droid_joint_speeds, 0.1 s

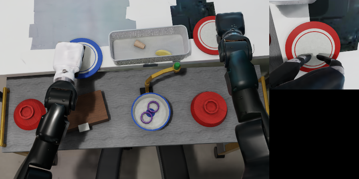R joints -58 -20 17 54 -69 8 28, 638 -264 28, 13 -1 -99, 99 -2 13, 11, tips -3 98 167, -4 136 176, -13 98 123, -34 102 116, -48 104 110. L joints -36 18 -19 15 72 13 -26, 558 172 29, 14 -4 -99, 97 -20 14, 12, tips 4 126 130, 0 167 137, 10 127 91, 27 127 89, 49 130 87. Camera 172 20 1004, 28 -1 -96, -4 -100 0

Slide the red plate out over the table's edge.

[-0.02, 0.05, -0.01, 0.26, 0.00, -0.05, -0.23, 0.91, 0.000, 0.000, 0.000, 0.000, 0.000, 0.000, 0.000, 0.000, 0.000, 0.000, 0.000, 0.000, 0.000, 0.000, 0.000, 0.34, 0.51, 0.13, -0.49, -0.32, -0.48, 0.12, 0.85, 0.000, 0.000, 0.000, 0.000, 0.000, 0.000, 0.000, 0.000, 0.000, 0.000, 0.000, 0.000, 0.000, 0.000, 0.000]
